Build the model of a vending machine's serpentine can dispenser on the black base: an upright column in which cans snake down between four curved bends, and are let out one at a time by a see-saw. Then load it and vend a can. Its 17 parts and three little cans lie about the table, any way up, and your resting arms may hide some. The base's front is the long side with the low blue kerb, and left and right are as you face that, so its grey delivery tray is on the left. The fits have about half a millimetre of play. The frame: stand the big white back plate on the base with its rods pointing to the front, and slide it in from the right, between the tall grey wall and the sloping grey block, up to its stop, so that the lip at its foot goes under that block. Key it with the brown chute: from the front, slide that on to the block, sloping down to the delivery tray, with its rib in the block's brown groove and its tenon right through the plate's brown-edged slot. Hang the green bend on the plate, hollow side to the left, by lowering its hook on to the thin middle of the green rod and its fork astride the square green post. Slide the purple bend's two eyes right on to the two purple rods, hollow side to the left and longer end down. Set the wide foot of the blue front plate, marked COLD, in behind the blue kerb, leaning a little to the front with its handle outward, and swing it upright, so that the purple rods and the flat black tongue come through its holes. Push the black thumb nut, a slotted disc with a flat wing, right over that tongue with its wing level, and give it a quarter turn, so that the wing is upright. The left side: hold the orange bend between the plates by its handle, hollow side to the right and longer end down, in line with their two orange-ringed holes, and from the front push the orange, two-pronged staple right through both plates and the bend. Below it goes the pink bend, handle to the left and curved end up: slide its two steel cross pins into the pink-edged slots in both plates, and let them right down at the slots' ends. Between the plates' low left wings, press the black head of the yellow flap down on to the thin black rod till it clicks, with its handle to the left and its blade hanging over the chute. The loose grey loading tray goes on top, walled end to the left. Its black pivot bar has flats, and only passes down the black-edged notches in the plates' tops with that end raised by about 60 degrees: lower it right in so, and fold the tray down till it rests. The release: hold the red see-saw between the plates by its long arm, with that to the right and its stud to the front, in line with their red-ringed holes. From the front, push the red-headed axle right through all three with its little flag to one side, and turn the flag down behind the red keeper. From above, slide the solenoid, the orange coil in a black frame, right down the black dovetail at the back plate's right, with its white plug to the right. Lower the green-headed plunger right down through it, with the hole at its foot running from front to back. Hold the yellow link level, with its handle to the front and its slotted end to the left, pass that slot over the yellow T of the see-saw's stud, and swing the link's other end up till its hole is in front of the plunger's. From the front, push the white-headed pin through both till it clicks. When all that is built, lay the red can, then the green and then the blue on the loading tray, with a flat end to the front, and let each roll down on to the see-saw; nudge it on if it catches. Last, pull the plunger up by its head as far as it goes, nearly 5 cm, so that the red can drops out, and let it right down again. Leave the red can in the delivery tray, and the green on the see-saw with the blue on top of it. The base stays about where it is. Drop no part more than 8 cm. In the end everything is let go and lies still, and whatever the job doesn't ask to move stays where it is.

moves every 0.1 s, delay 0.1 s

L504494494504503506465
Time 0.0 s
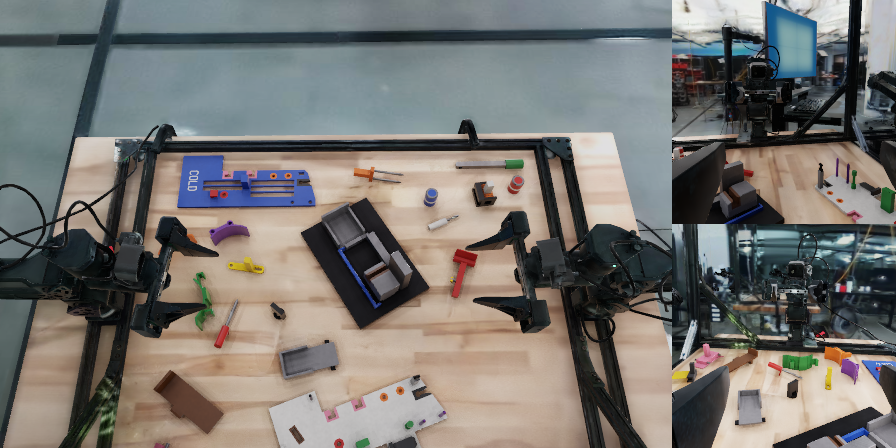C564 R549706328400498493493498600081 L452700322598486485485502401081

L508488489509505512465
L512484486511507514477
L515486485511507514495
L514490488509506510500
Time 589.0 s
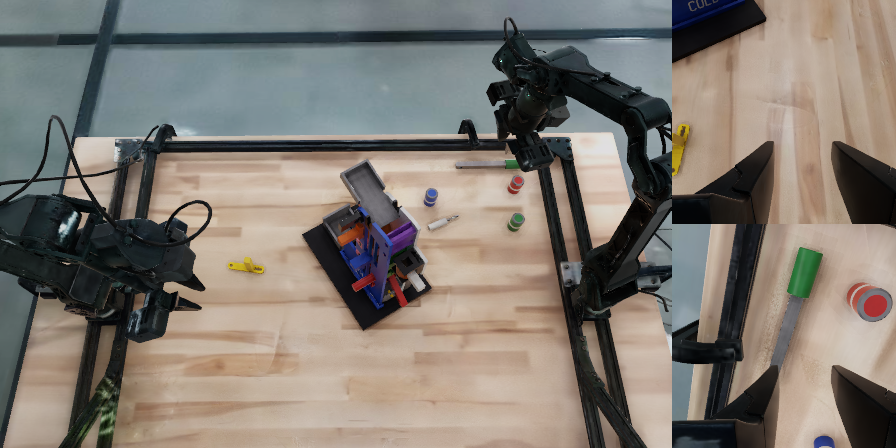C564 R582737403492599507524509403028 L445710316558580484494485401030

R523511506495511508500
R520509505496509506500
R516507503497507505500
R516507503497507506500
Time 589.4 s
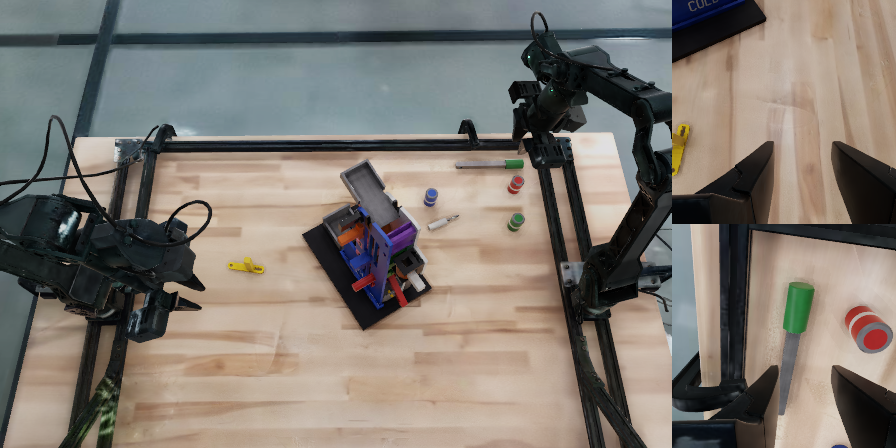C564 R590740405484599503511505401028 L445710316558580484494485401030

R517507503497508506500
R513505502498506504500
R507503501499503503500
R503505501499502502500
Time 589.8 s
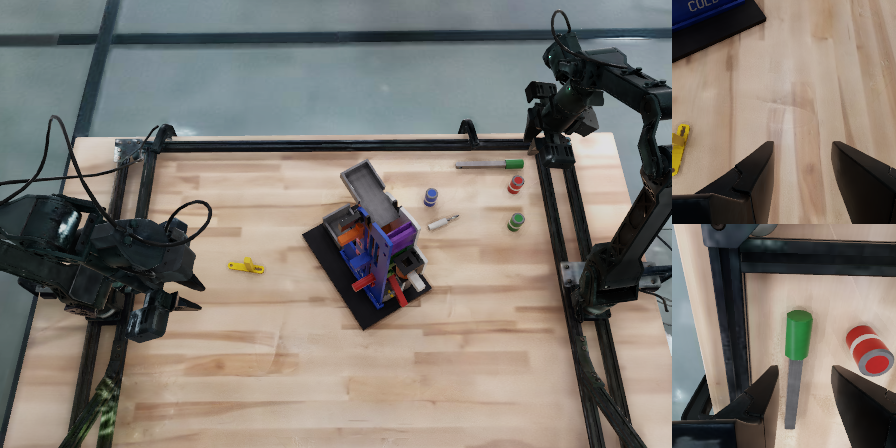C564 R595743406478597501501502400028 L445710316558580484494485401030

R501507501
R501507500
R501505500500501501500
R501505501
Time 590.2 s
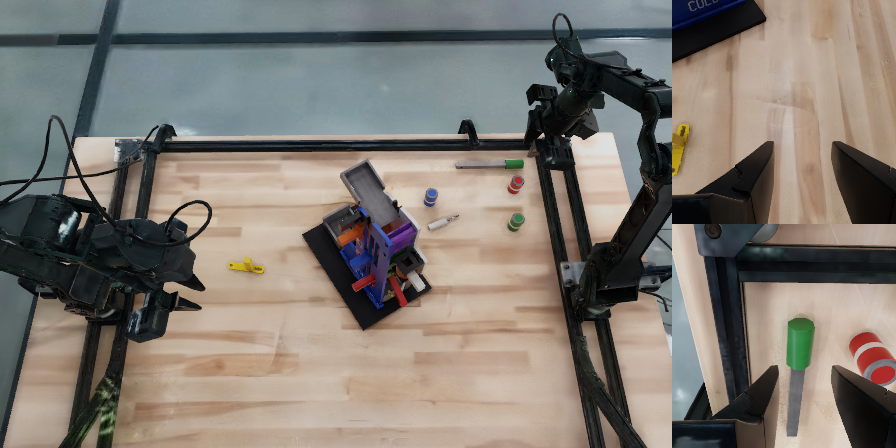C564 R596745406476597501500501400028 L445710316558580484494485401030

R500505501
R501505500500501501500
R500504500
R500502500
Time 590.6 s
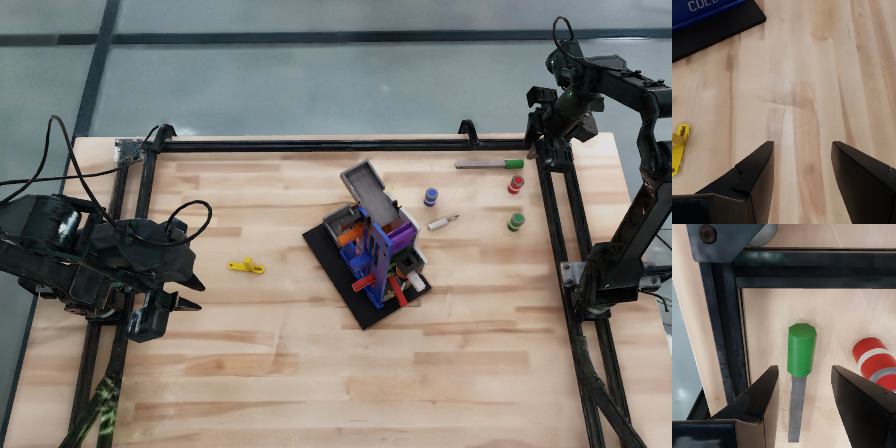C564 R596747406475597501499501400028 L445710316558580484494485401030

hold
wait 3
R498510499
R496517500500501500500
R497514499
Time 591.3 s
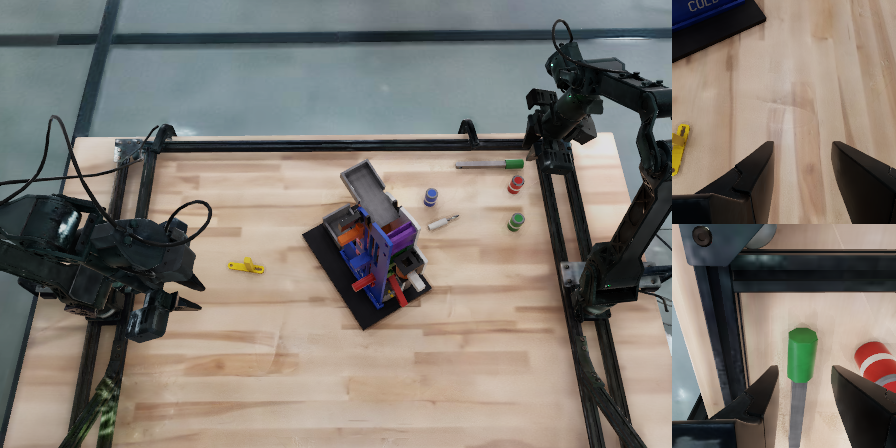C564 R596749406475597501499501400028 L445710316558580484494485401030

R497511500
R497512500
R497512499
R498509500500501501500
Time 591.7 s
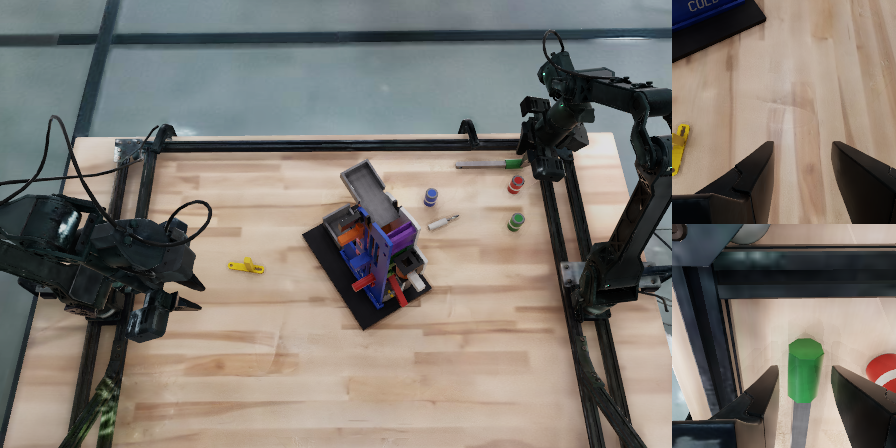C564 R594755406475597501498501400028 L445710316558580484494485401030

R499508500
R499507500
R499505500
R499504499
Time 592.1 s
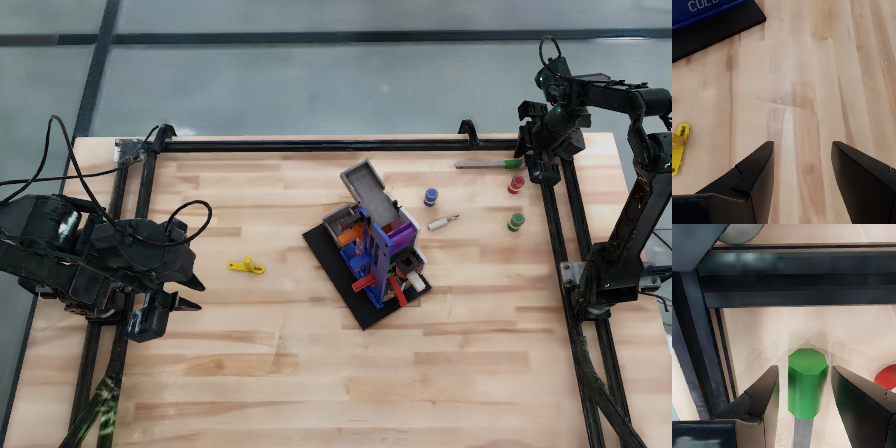C564 R594758406474597502497501400028 L445710316558580484494485401030

R499505500
R499505500
R499505500
R499502500500500500472
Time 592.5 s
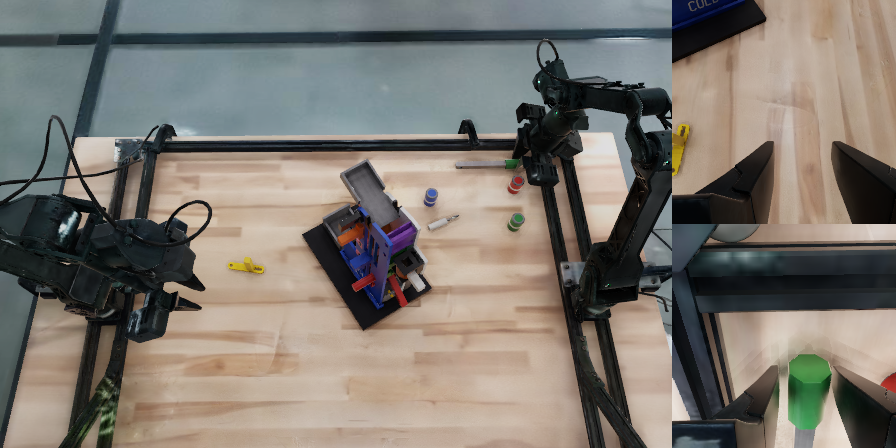C564 R593760406474597502497501400028 L445710316558580484494485401030

R500501500500500500472
R500499500500500500480
R499499499500500500480
R500500499500500500480
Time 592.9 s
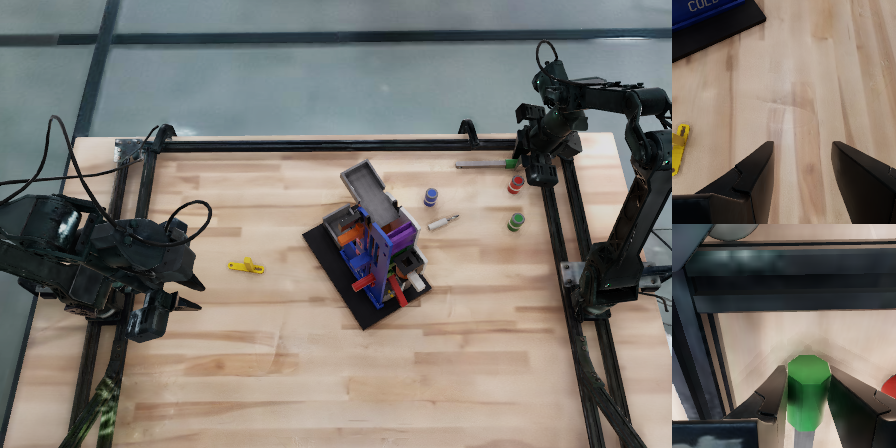C564 R593760406474597502497501400020 L445710316558580484494485401030

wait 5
R500492500
R500484500
R495475502502497498490
R492471504503494497490
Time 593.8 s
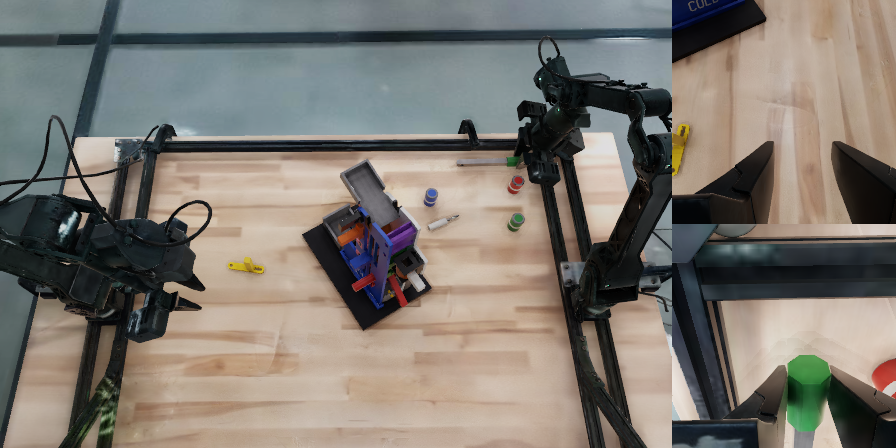C564 R593756406475597501498501400020 L445710316558580484494485401030

R485474507506490494490
R479479508509487492490
R474478508511485492490
R472474506511485492490
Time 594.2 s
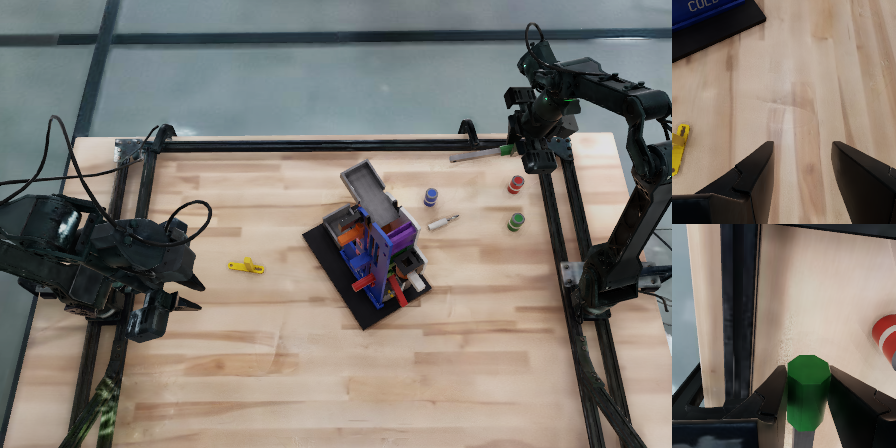C564 R587747408482598507513509401020 L445710316558580484494485401030

R468468502511486493490
R465464498512487494490
R466459493513489496490
R467457490513490497490
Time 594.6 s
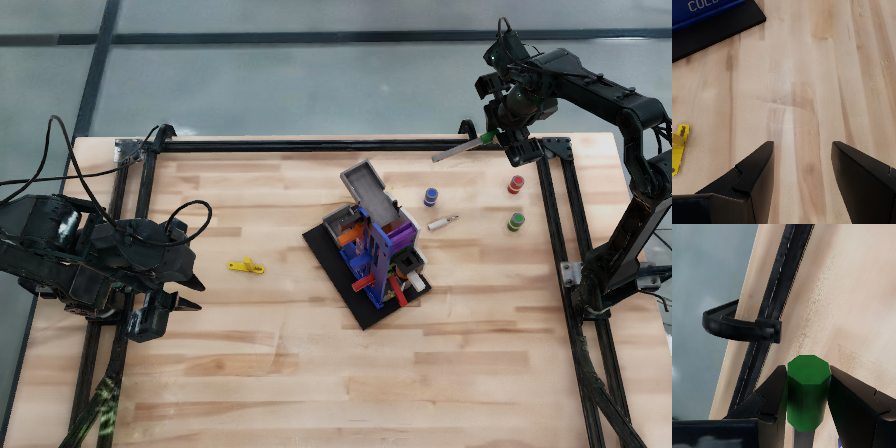C564 R574735408489597520533522408020 L445710316558580484494485401030

R468456485512491499490
R470456482512492500490
R473456478511493501490
R475456476511493502490
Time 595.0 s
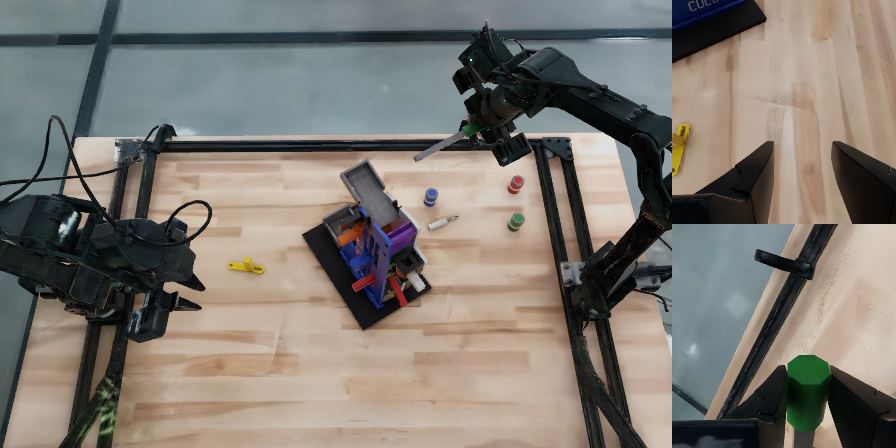C564 R562718401487593534545536418020 L445710316558580484494485401030

R478455474511493503490
R481456471511493504490
R484455469510493506490
R486456468510493506490
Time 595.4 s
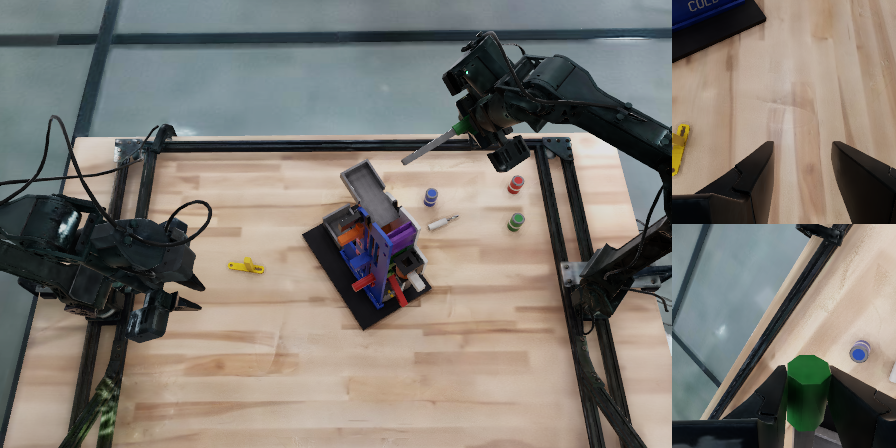C564 R554701391479586546551550430020 L445710316558580484494485401030

R490456466509492507490
R493457464509492508490
R498458463508492509490
R501458463508492509490
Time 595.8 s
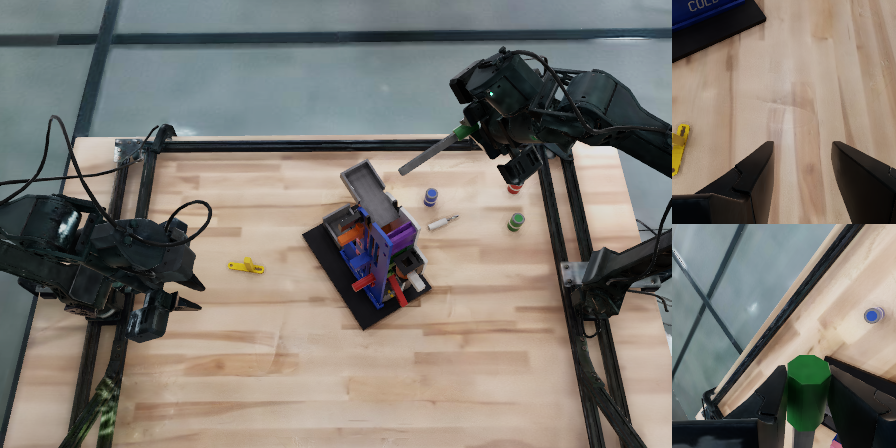C564 R550684377465578553553563442020 L445710316558580484494485401030

R505459462507491510490
R507460461507490510490
R508464463507487507490
R507468465509485505490
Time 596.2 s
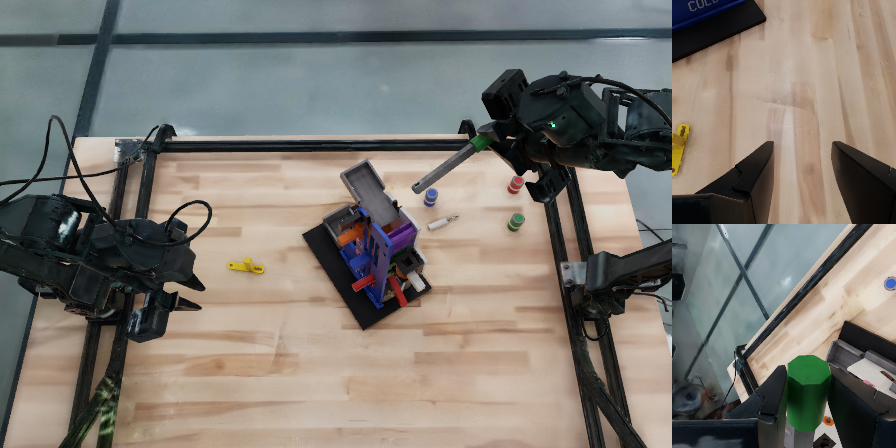C564 R552668362449567554551574456020 L445710316558580484494485401030

R501479473511486499490
R495488481513488494490
R490495488514490491490
R488498490514491490490
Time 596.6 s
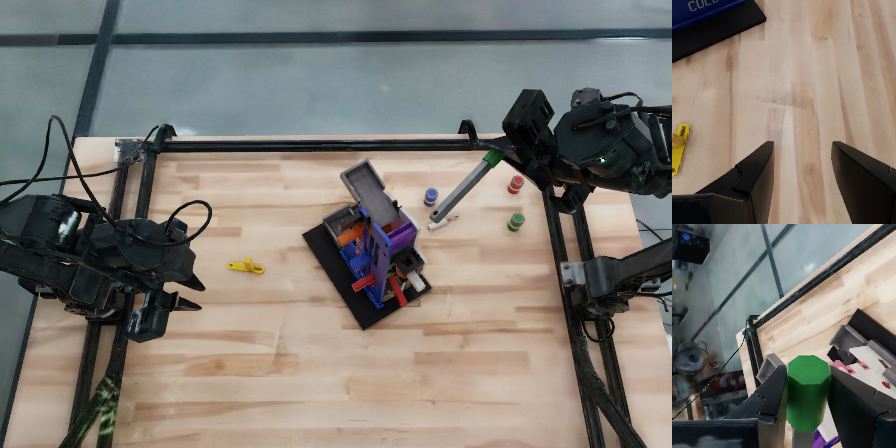C564 R552661352440560553559578479020 L445710316558580484494485401030

R488499491515493490490
R488499491515493490490
R487498491515493490490
R487498490515493490490
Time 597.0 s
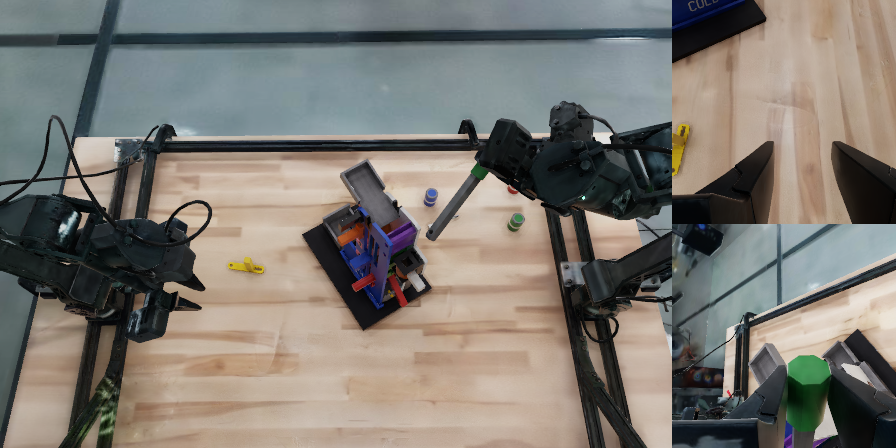C564 R547661348442557558571570501020 L445710316558580484494485401030

R487498489516493491490
R488498488516493491490
R488497487516493491490
R488497487516494491490
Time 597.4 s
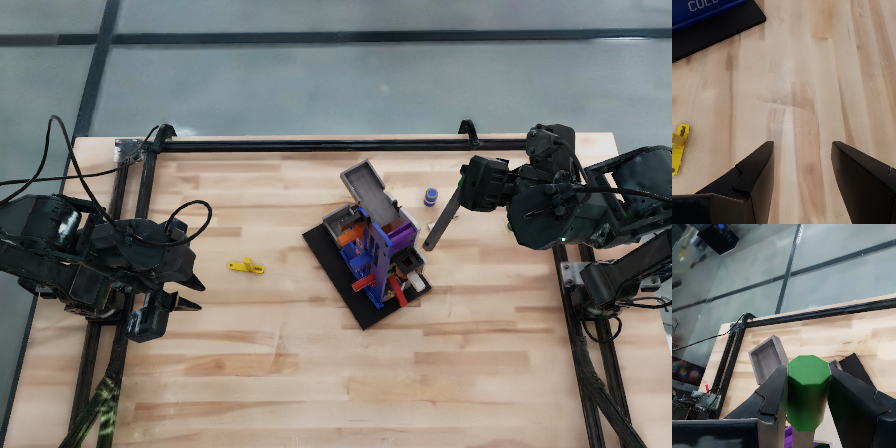C564 R543661344443551564579557523020 L445710316558580484494485401030

R489497486516494491490
R489497485516494491490
R489497485517495492490
R488498484517495492490
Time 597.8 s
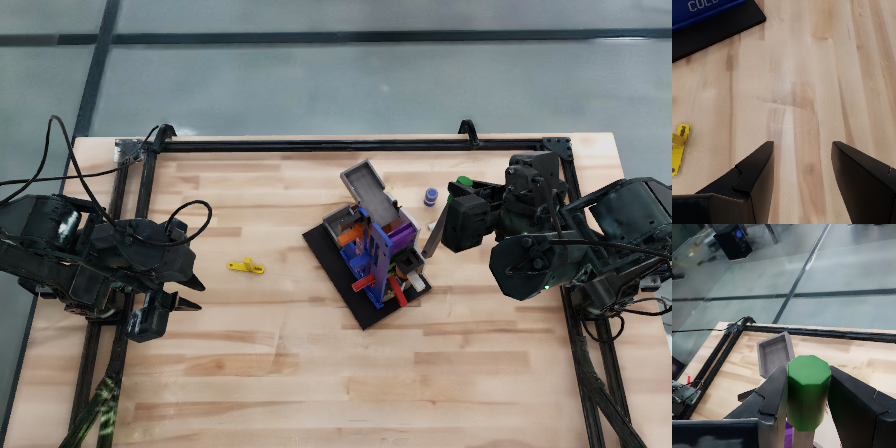C564 R538660339443543570582540542020 L445710316558580484494485401030

R487501485517496491490
R486503486517497491490
R485507490513499492490
R485510495509501493490
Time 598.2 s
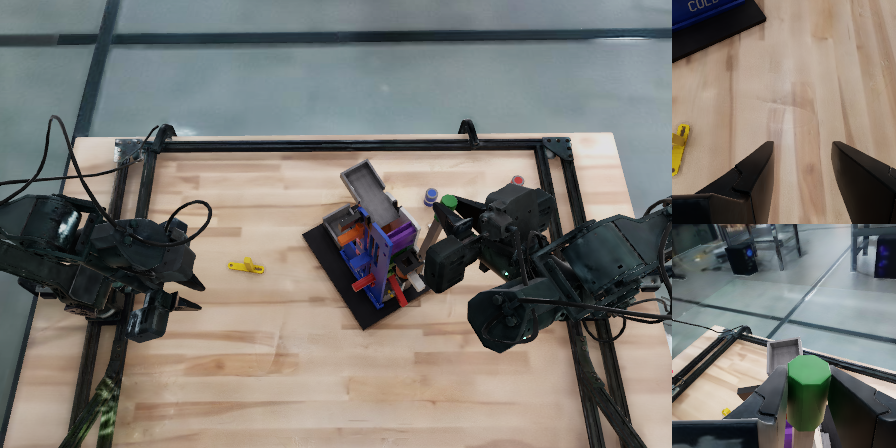C564 R533661334444533576583518553020 L445710316558580484494485401030

R487509497507501494490
R490507497506501495490
R495504498503501498490
R496503500501501499490
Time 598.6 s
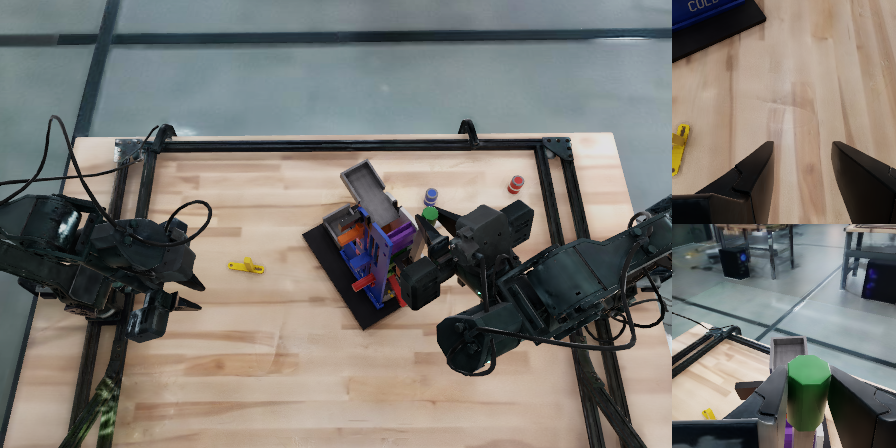C564 R529664333447531579584506553020 L445710316558580484494485401030

R496504501501500499490
R496504501502500498490
R496504500
R496503500501501499490
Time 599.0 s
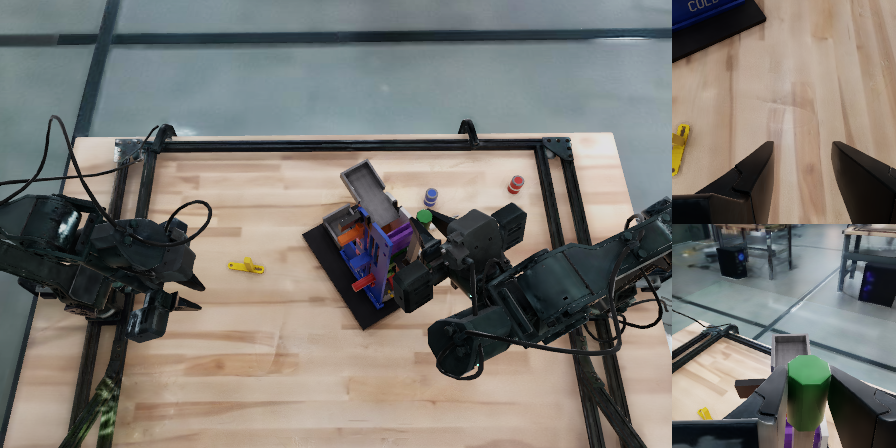C564 R527666333448530580585504553020 L445710316558580484494485401030

R496503500
R496502500501501499490
R498501500
hold
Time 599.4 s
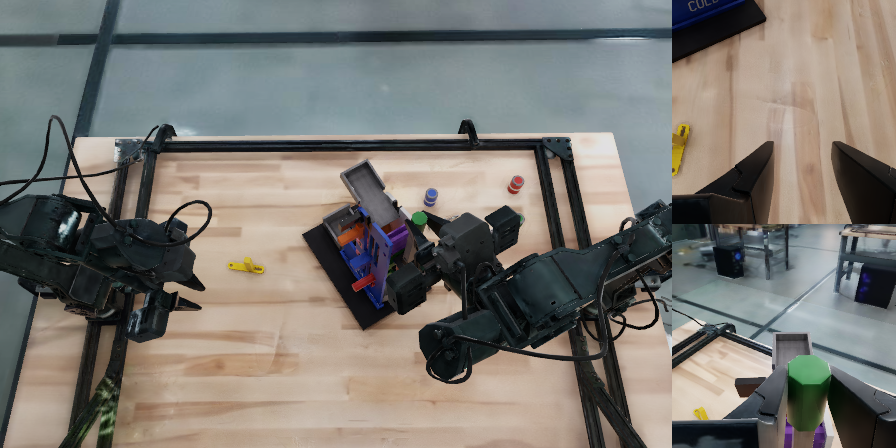C564 R526667333450530581585502552020 L445710316558580484494485401030

hold
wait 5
R500502500
R500504499501501500490
R500504499
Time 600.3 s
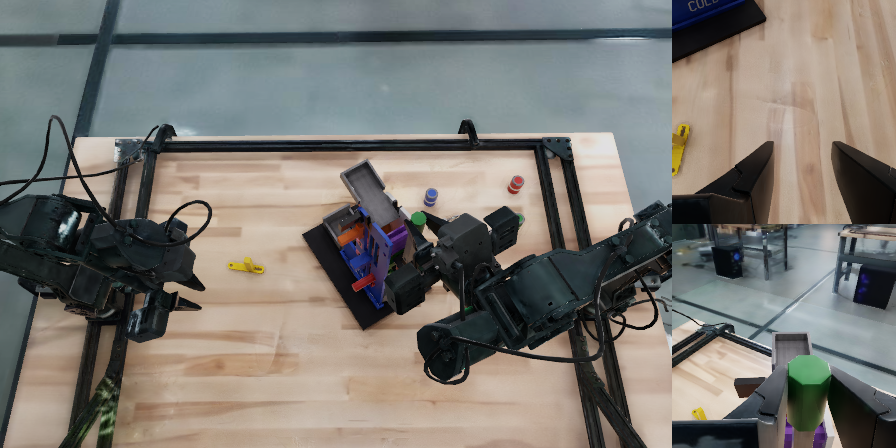C564 R526668333450530581585502552020 L445710316558580484494485401030

R501504499
R500505499501501500490
R500504500
R500504500
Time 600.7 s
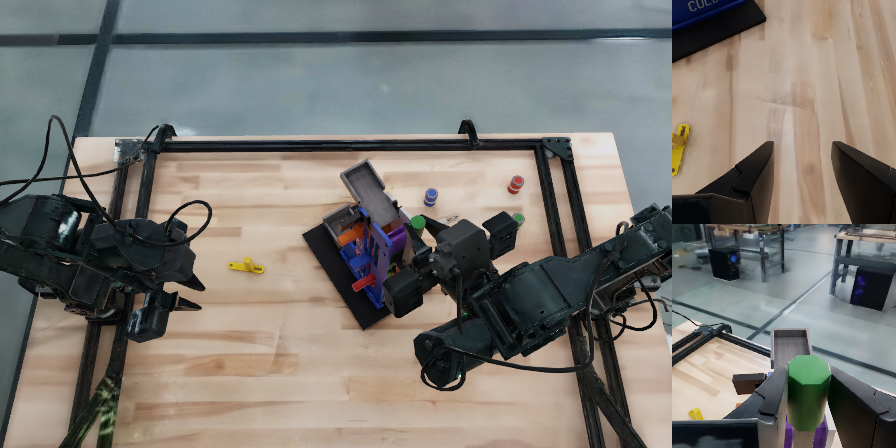C564 R526669332451529582586501551020 L445710316558580484494485401030

R500504500
R501504500
R501503500
R500503500
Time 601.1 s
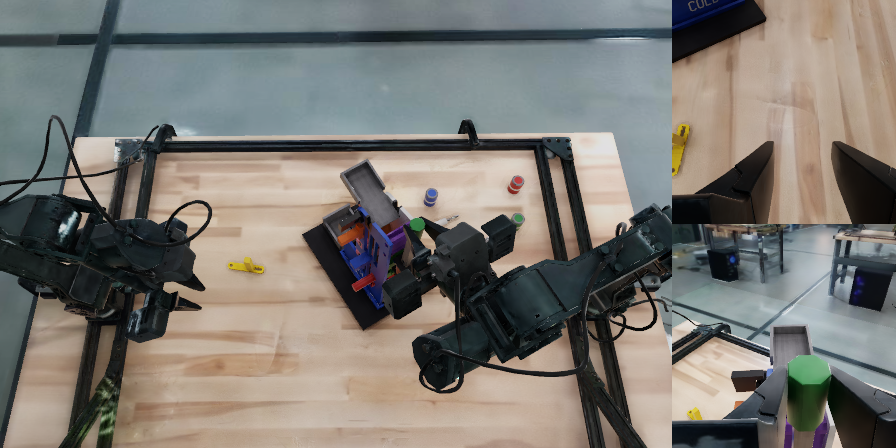C564 R526671332451529583586501550020 L445710316558580484494485401030

R500503500
R500504500
R500506500
R500506500
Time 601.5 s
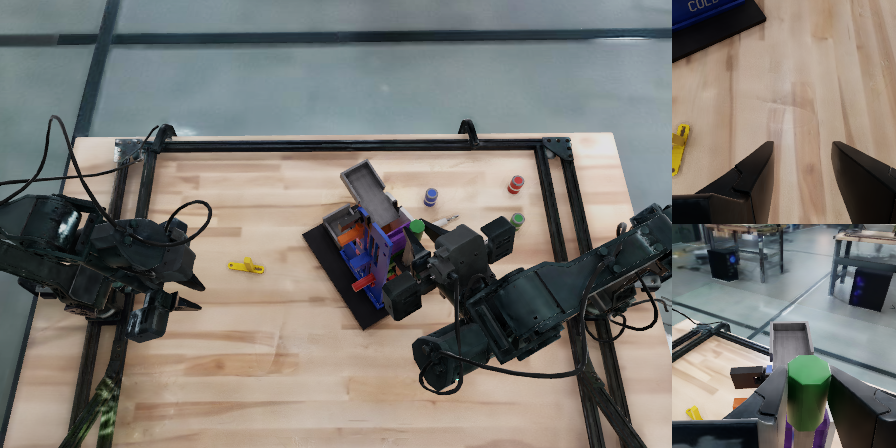C564 R526672332451528583586500551020 L445710316558580484494485401030

R500504500
R500504500
R500505500
R500505500
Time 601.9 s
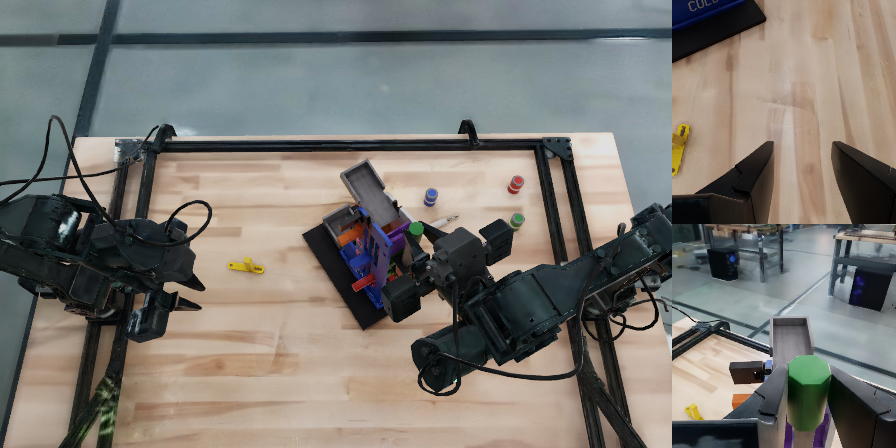C564 R526674332451528583586500551020 L445710316558580484494485401030

R501504500
R501504500
R500505500
R500505500
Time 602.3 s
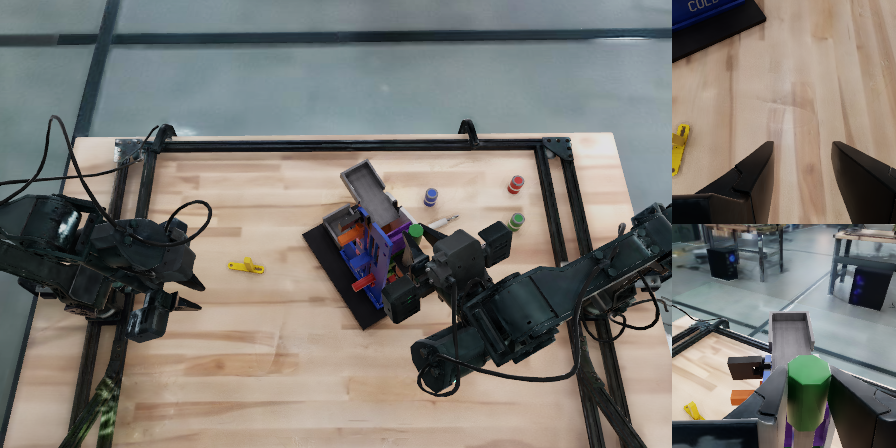C564 R526676332451528583586501550020 L445710316558580484494485401030

R500504500
R500504500
R500505500
R500505500
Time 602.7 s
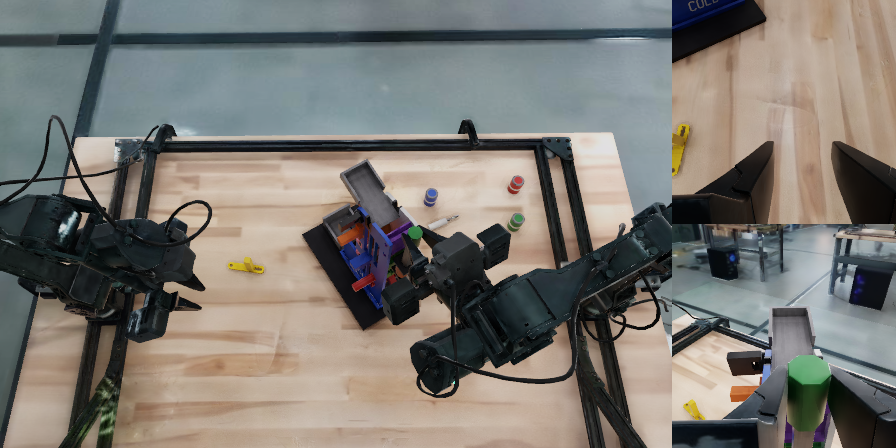C564 R526678332451528583586501551020 L445710316558580484494485401030

R501504500
R501504500
R500504500
R500504500
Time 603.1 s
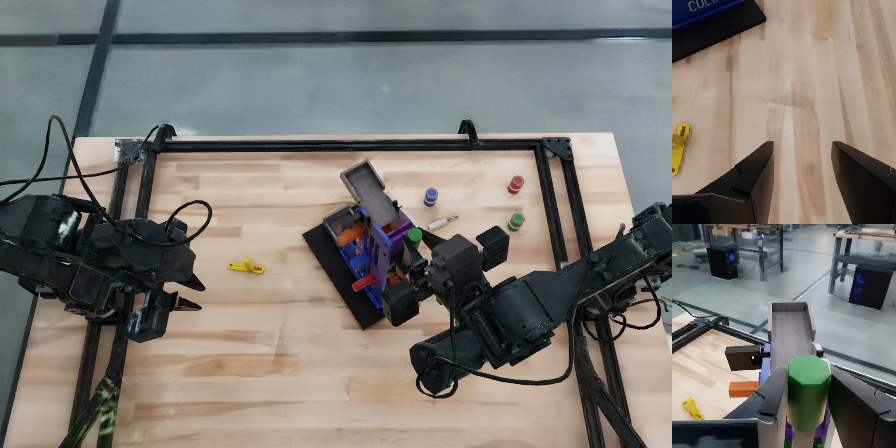C564 R526680332451528583586501551020 L445710316558580484494485401030

R500504500
R500504500
R500504500
R500504500
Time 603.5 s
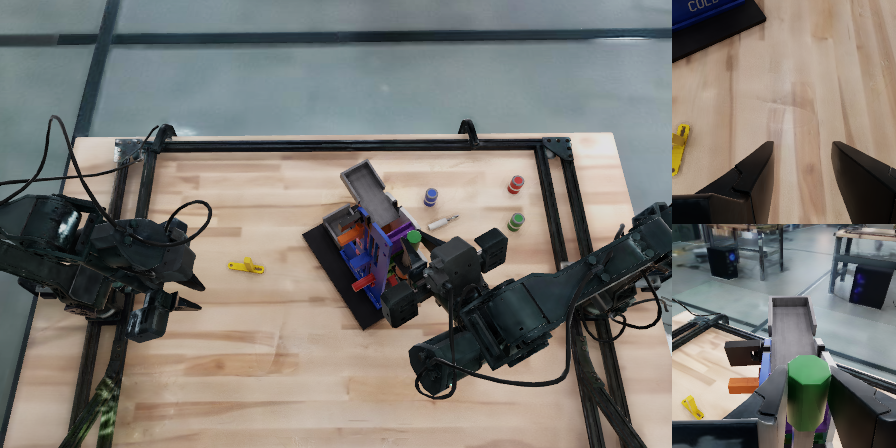C564 R526681332451528583586500551020 L445710316558580484494485401030

R501505500
R500505500
R500505500
R501503500
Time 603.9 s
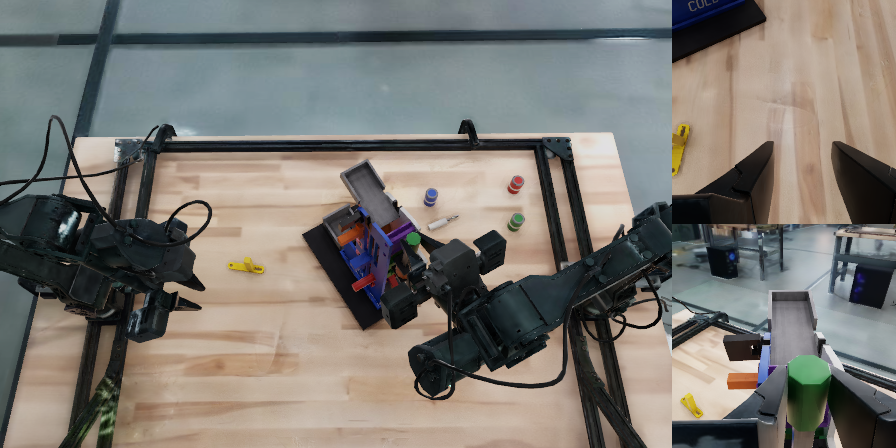C564 R526683332451528583586501551020 L445710316558580484494485401030

R500504500
R500504500
R500505500
R500505500
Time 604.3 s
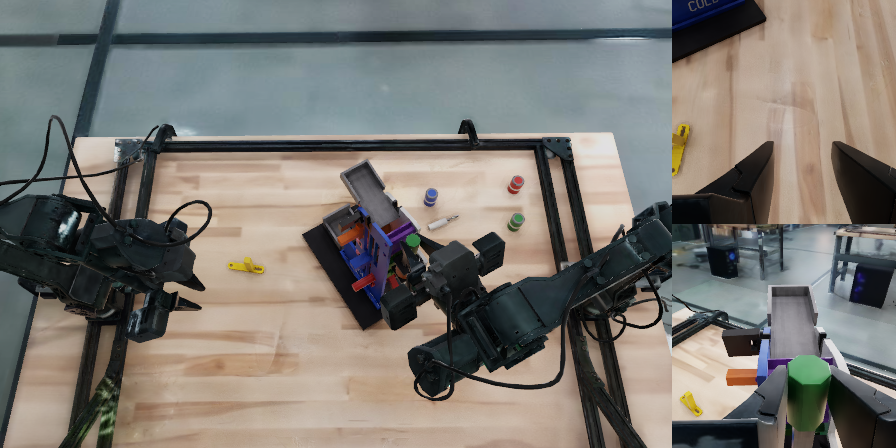C564 R526685332451528583586501551020 L445710316558580484494485401030

R500504500
R500504500
R500505500
R500505500
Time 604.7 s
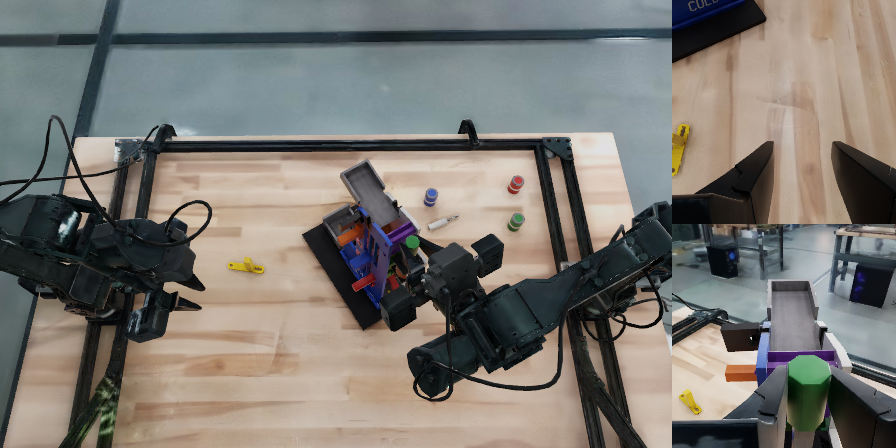C564 R526686332451528583586501551020 L445710316558580484494485401030

R501505500
R501504500
R500503500
R500504500
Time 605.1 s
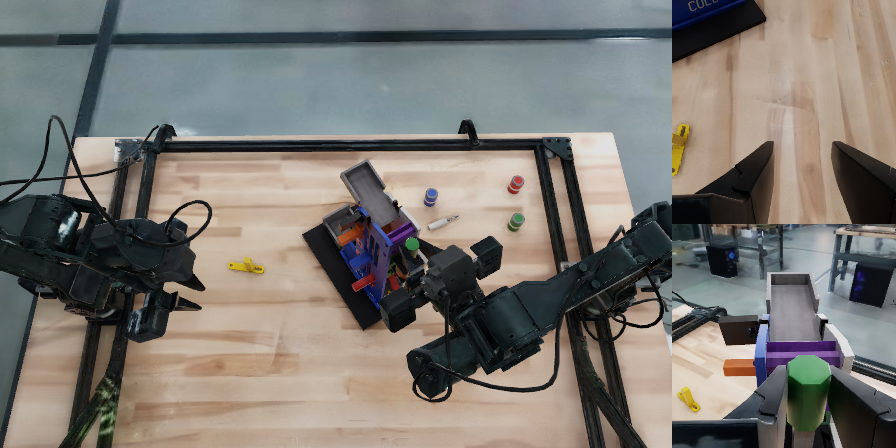C564 R526688332451528583586501550020 L445710316558580484494485401030

R500505499
R500506499
R500504500
R500504501
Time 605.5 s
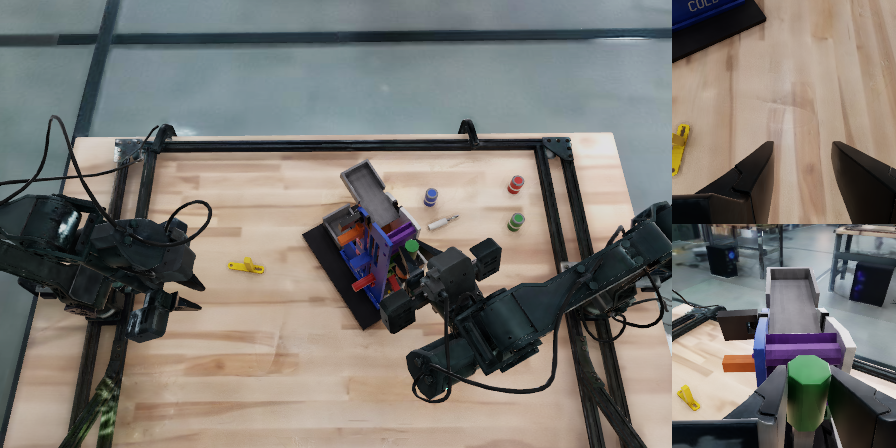C564 R526690332451528583586501550020 L445710316558580484494485401030

R500504500
R500506500
R500505500
R500504500
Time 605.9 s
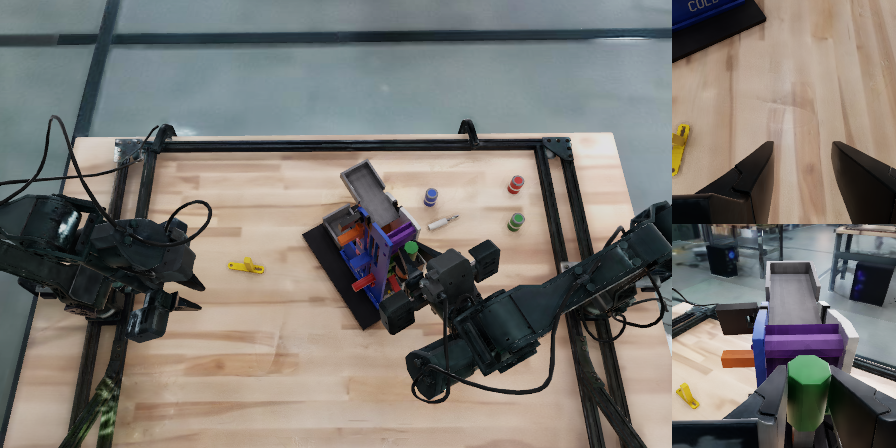C564 R526691333451528583586501550020 L445710316558580484494485401030

R500504500
R500505500
R500506500
R500505500
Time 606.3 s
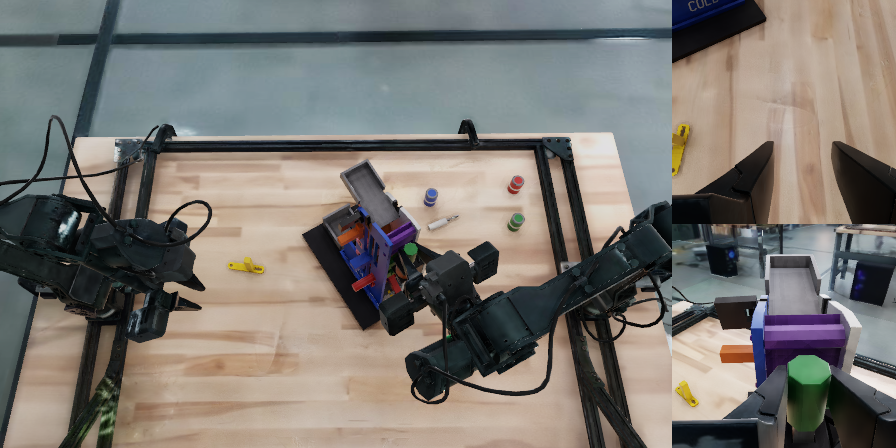C564 R526693333451528583586501550020 L445710316558580484494485401030

R500503500
R500504500
R500505500
R500506500
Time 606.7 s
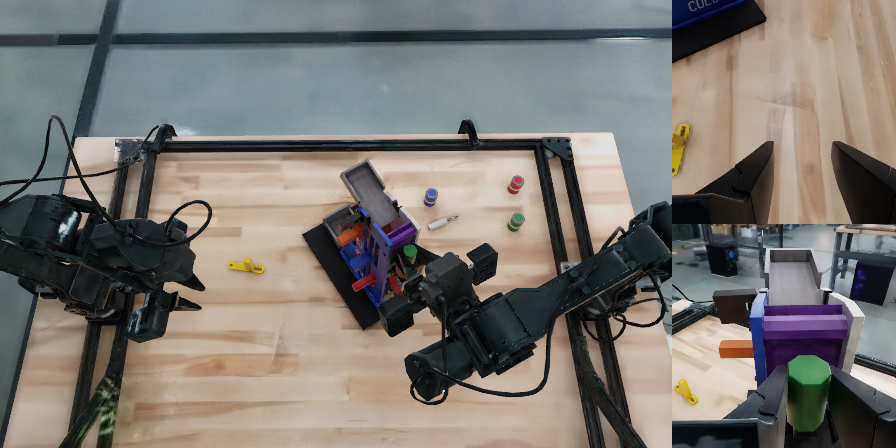C564 R526695333451528583586501550020 L445710316558580484494485401030

R500505500
R500504500
R500503500
R500504500
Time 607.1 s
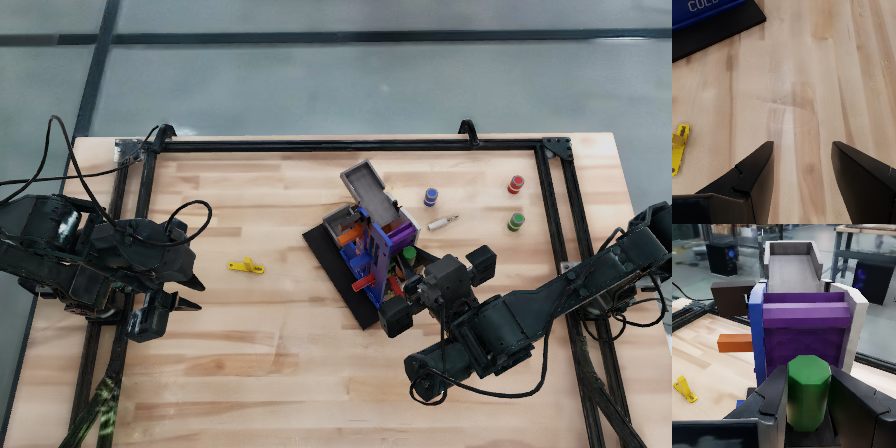C564 R526696333451528583586501550020 L445710316558580484494485401030

R501505500
R500505500
R500504500
R500500500
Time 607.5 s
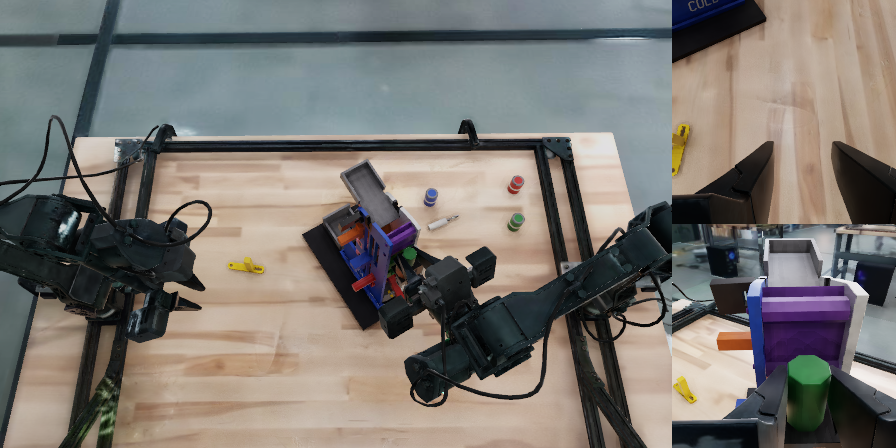C564 R526697333451527583586501550020 L445710316558580484494485401030

R500500500
hold
hold
hold
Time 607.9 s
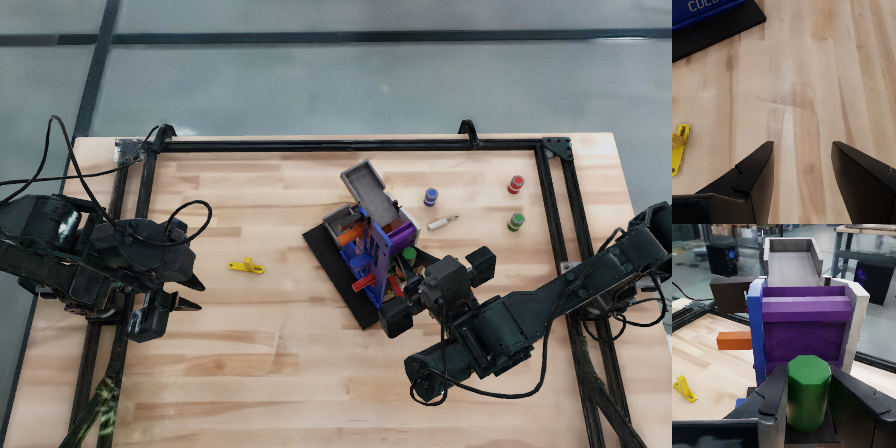C564 R526697333451528583586501550020 L445710316558580484494485401030

R500501500500500500516
R500501500500500500516
R500501500500500500514
hold
hold
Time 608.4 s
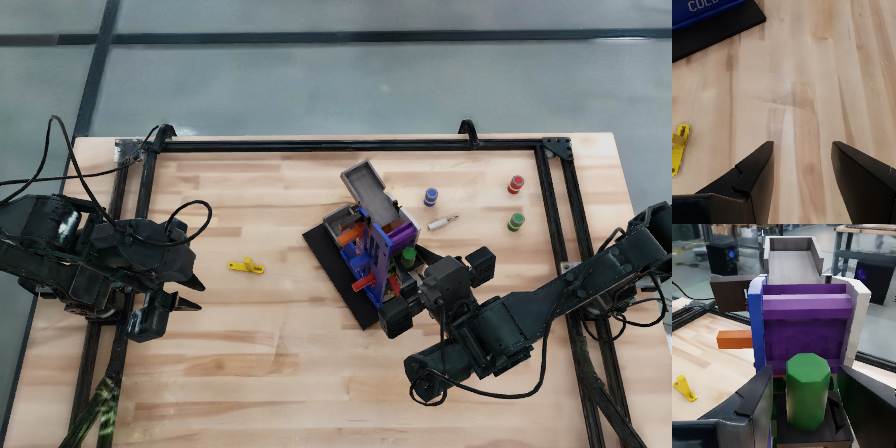C564 R526697333451528583586501550034 L445710316558580484494485401030

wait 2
R504498493
R508496485
R513490482498501502500
R514486483496502504500
